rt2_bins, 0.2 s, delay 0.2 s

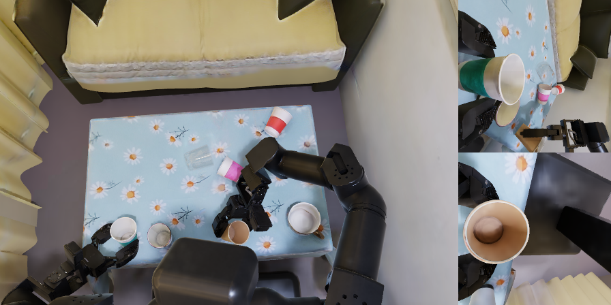R 234 -31 42, -52 34 -78, -6 90 43, 62. L 258 278 87, 60 -69 -41, -68 -71 20, 66. Camera 73 -36 1298, 33 -1 -94, -7 -100 -1

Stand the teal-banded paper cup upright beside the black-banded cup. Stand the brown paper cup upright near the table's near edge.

0 127 129 126 111 140 105 84 127 128 124 125 112 114 73
